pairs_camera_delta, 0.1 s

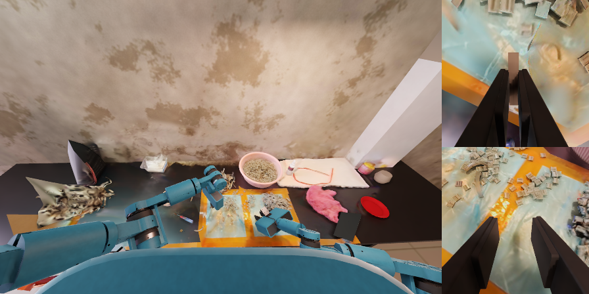R 198 355 772, -33 22 92, 85 -35 39, 29. L -44 331 858, 1 75 66, 60 52 -60, 7. Base. Camera 857, 0 -76 -65

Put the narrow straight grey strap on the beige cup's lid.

R: position x=+0 y=+0 z=+0 grip=+1 | L: position x=+1 y=-1 z=-1 rotation rx=+0.1 ry=+0.1 rz=-0.1 grip=-2 | base forward=+0 left=+0 turn_left=+0.0
